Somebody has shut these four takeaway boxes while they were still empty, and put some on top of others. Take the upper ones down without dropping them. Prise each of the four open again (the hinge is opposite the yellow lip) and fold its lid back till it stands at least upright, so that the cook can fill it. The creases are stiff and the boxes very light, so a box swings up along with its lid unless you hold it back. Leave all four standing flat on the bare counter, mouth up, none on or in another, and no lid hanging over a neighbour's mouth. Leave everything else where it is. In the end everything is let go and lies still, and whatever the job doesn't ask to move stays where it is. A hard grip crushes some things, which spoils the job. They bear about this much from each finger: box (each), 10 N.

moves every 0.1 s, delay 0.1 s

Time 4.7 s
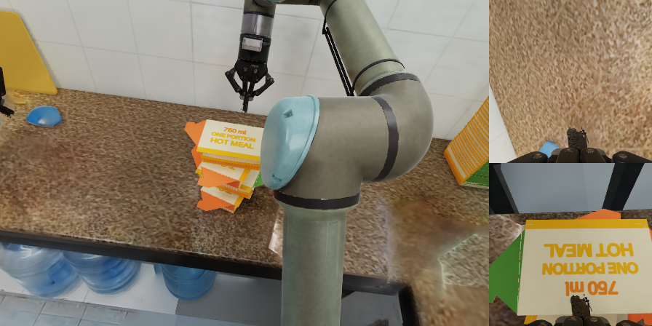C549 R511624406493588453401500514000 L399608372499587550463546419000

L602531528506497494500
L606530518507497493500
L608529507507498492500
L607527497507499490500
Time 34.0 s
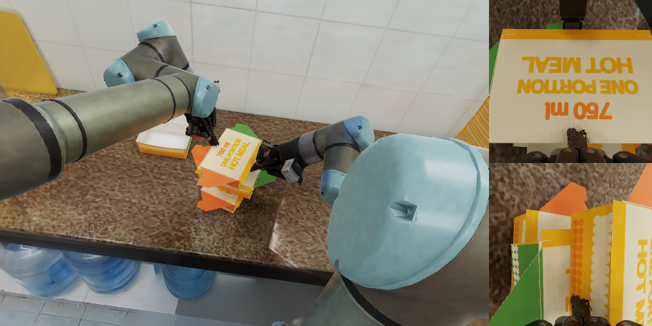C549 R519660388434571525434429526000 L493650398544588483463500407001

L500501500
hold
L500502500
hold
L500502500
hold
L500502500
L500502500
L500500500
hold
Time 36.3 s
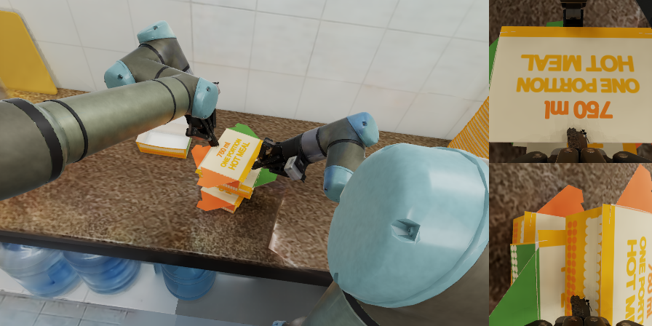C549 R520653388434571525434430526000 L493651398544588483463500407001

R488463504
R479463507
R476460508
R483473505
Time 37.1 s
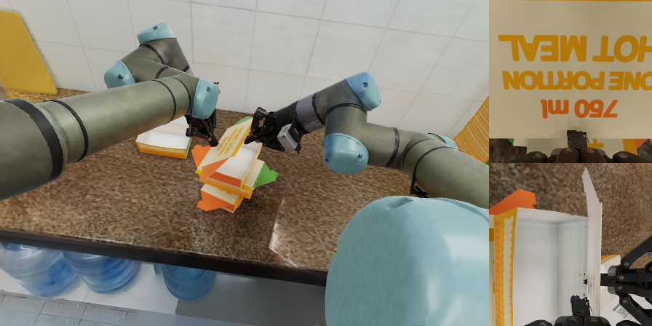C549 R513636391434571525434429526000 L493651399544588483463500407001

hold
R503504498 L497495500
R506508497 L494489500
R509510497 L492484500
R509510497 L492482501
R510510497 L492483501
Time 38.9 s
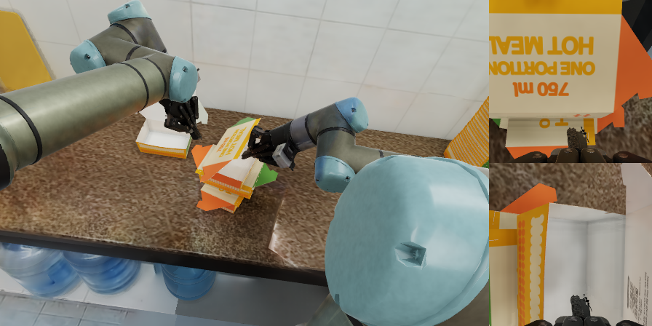C549 R512650391434571525434429526000 L480638392543588482463500407001

R493493503501500500515 L490489492
R494496503500500498532 L490489492
R494498503499500495520 L490490492
R494502503496500489524 L490490491
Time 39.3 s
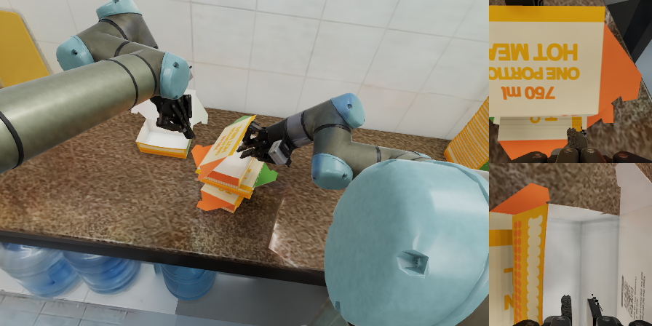C549 R510648392436572525432431526027 L477635389543588482463500407001

R494506503494500484513 L490490492
R495508503493500481515 L490490492
R495509502493500481508 L490490492
R496509502493500482515 L490490491
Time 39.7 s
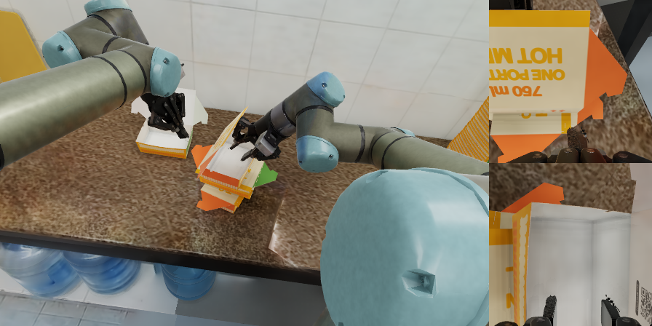C549 R508651393453586518420450531046 L473632386543588482463500407001

R495510502493500482509 L490490492
R496511502494500482517 L490490492
R496511501494500482510 L490490492
R497512501494500482518 L490490492
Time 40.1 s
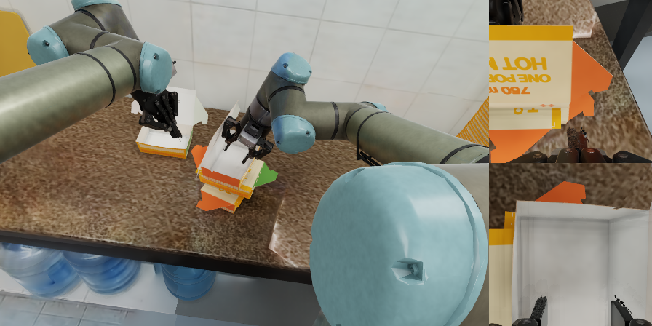C549 R507655393474596510411472535063 L469629383543588482463500407001

R498513501493500481510 L490490492
R500513501493500482509 L490490492
R501512500493500482500 L490490491
R501508500496500488500 L490490491
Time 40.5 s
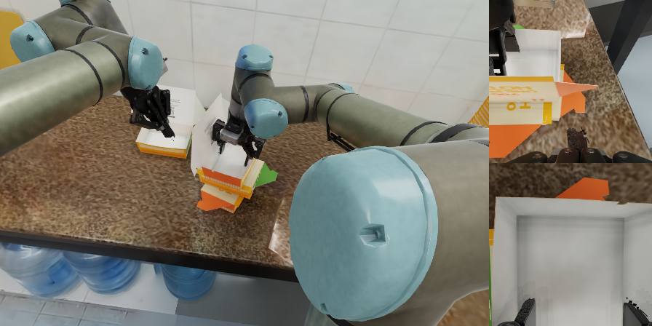C549 R506659393497600501407496536073 L466627380543588482463500407001

R501505500497500492500 L490490492
R501499500499500497461 L490490492
R500495500499500498461 L490491492
R505476498501500502461 L494482494
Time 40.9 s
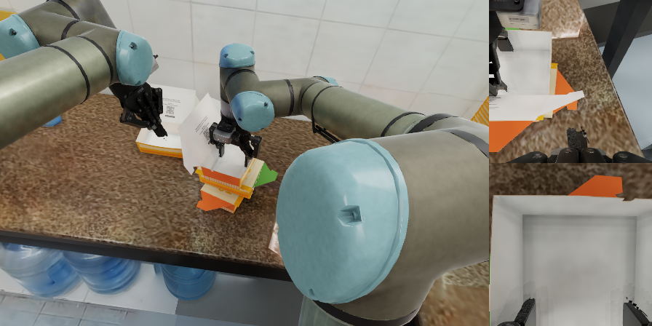C549 R507660393504600498407504536058 L462624377543588482463500407001

R510457497502500505476 L498473498
R519458494503500507491 L500470501
R523472492503500507500 L500475501
R527483490503500508500 L500478500
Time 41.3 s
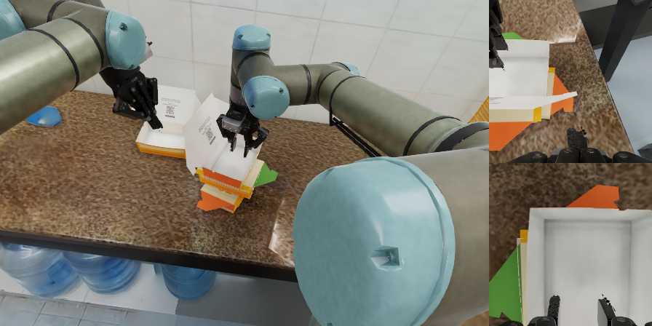C549 R512647391497600501407497536034 L461615376543588482463499407001

R527483491503500508500 L500478500
R518489495502500505500 L500485500
R507495498 L500492500
L500497500
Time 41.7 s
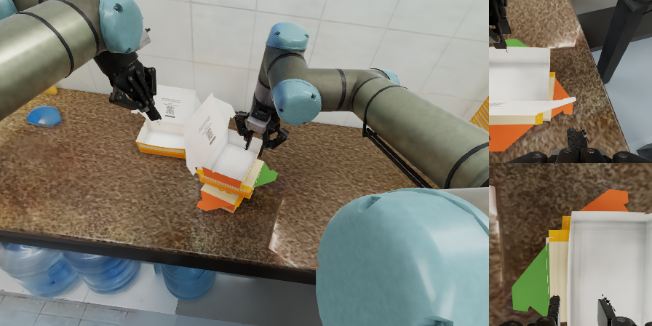C549 R519643388490599504407490536034 L461611376543588482463499407001

L500497500
L500497501
L500497501
L500498500
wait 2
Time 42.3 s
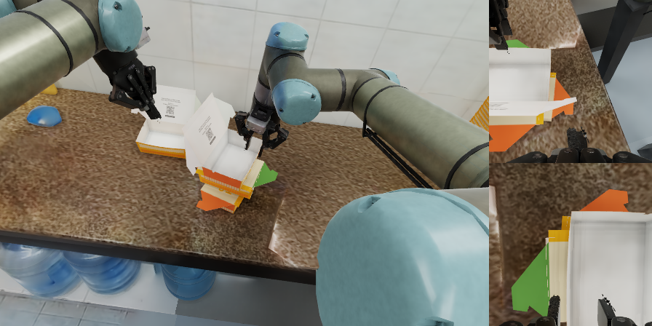C549 R519643388490599504407490536034 L461610376544588483463500407001

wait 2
R500506500501500505500
R500512499503500509500
R501516498504500512500
R500515498504500511500
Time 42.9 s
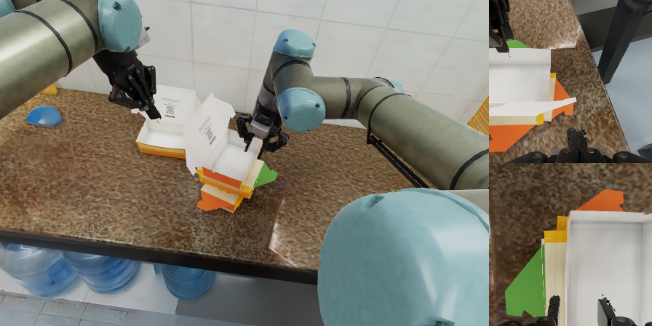C549 R519646388482598507409480535034 L461610376544588483463500407001

R500515499504500511500
R500515499504500511500
R499514499503501507490
R498514500501501503490
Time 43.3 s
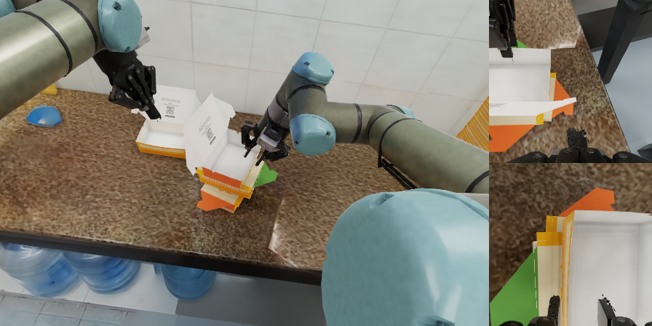C549 R518652388469594512412467534034 L461610376544588483463500407001

R497513501500500500490
R497513501
R496511500
R497510500
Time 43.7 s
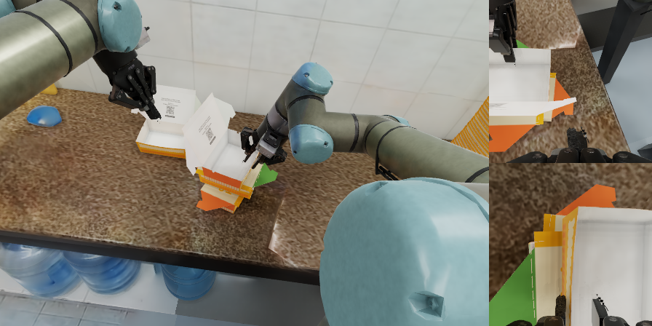C549 R517656388469594512412467534024 L461610376544588483463500407001

R499506500500500500491
R500502500500500500491
R500500499500500500484
R500500499500500500492
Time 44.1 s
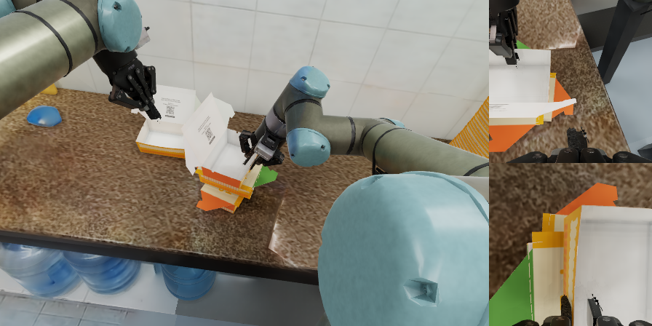C549 R517657389469594512412467534015 L461610376544588483463500407001

R500499499500500500493
hold
R500496499
R500493500
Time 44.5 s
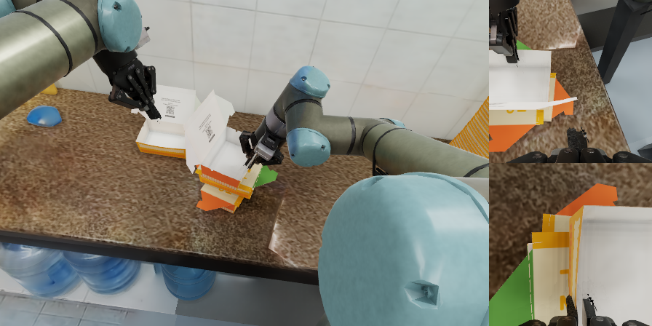C549 R517657388469594512412467534007 L461610376544588483463500407001

R500482500
R500473501
R500479501
R500491501
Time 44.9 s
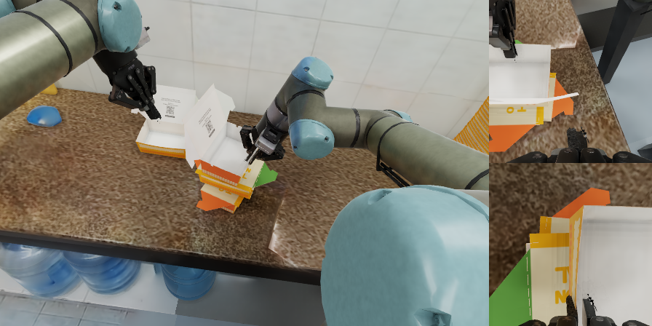C549 R517650388469594512412467534007 L461610376544588483463500407001

hold
hold
R513499509
R547499530
R591499551499501500500
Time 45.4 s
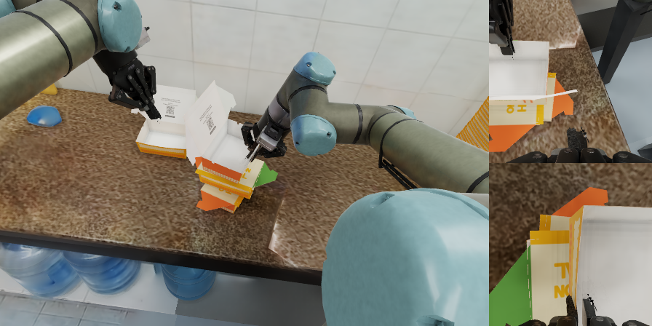C549 R522650391469594512412467534007 L461610376544588483463500407001

R622500558
R623500548500502500500
R591501529
R544501512
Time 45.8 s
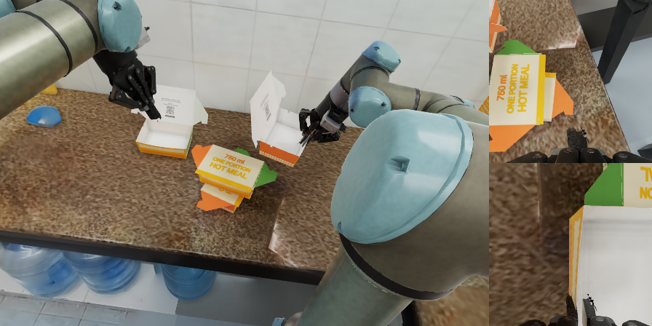C549 R564650408470594513413467536007 L461610376544588483463500407001

R512500503
R501500500
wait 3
R520517512
R565555535
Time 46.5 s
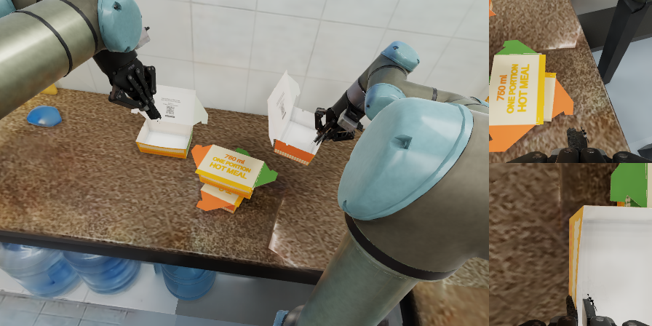C549 R568651409469594513413467536007 L461610376544588483463500407001

R606592550
R579570534
R554551518
R521518506
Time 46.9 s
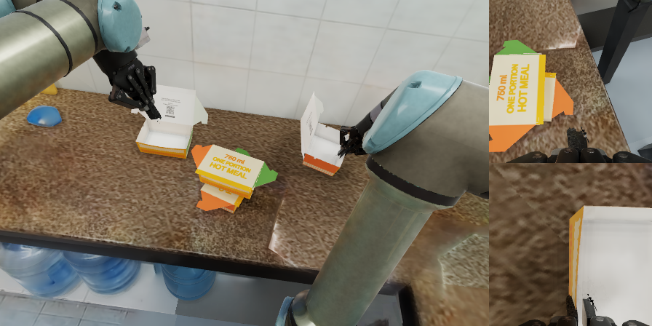C549 R596675421469594513413467536007 L461610376544588483463500407001

R517514504
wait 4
R500506500
R500512500
R500515500
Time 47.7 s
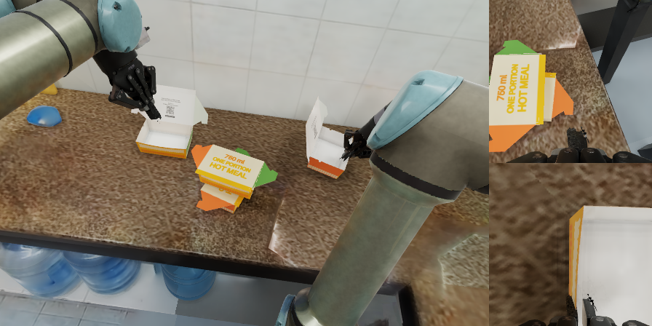C549 R600680422470594513413467536007 L461610376544588483463500407001

R499514500
R499512500
R499508500
R499504499
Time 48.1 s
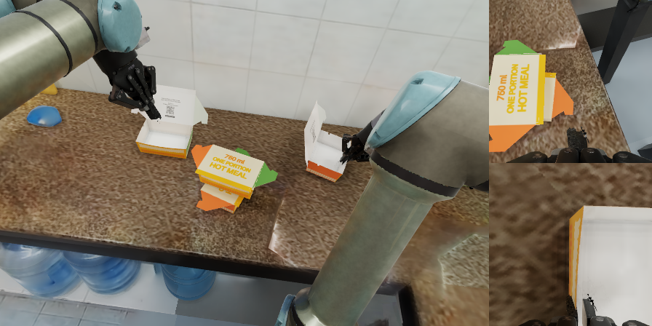C549 R600684422470594513413467536007 L461610376544588483463500407001

R499502499500501501518
R499502499500501501518
R500499500500501500518
R502496500500500500506
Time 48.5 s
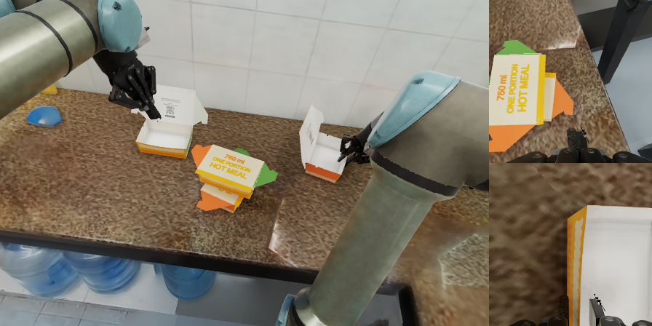C549 R600685422469594513413466536025 L461610376544588483463500407001

R509475497
R515454495
R513437496500500500474
R505435499500500500474
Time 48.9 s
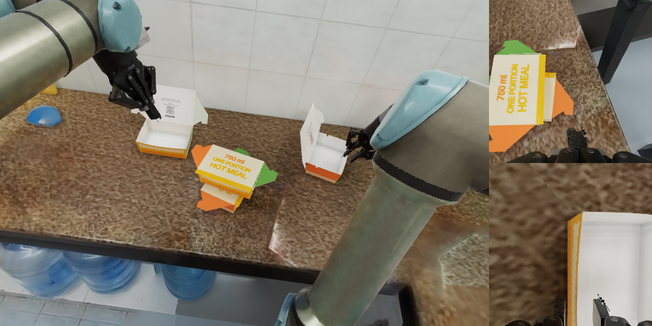C549 R604672420469594513413466536025 L461610376544588483463500407001

R501457501500500500475
R500482501500500500489
hold
hold
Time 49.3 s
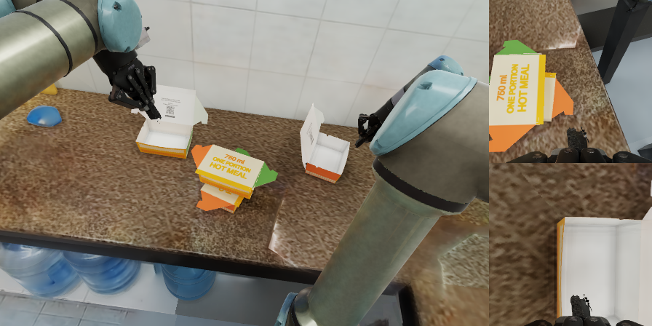C549 R604661421469594513413467536000 L461610376544588483463500407001

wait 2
R492498502
R472490506495499501500
R444480510490498501500
R420470510485497501500
R405465503483496500500
